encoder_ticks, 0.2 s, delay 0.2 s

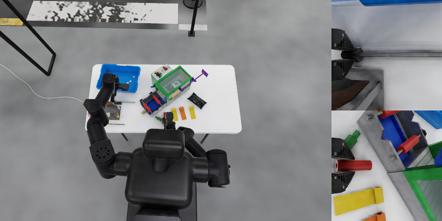R joints 1 -19 41 -116 -54 40 -51, 374 4 25, 61 21 -76, 19 -97 -12, 23. L joints -68 34 -82 -36 -20 10 -82, 499 437 24, -21 26 -94, -98 -7 20, 17. Camera -40 -22 1294, 36 2 -93, 6 -100 0
2054,1827,2517,723,1437,2503,1464,23,1277,2431,1109,1642,1822,2165,1118,17

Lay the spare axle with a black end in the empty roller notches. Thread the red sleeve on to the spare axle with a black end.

2042,1757,2456,608,1308,2616,1467,0,1232,2448,1111,1554,1811,2216,1045,0
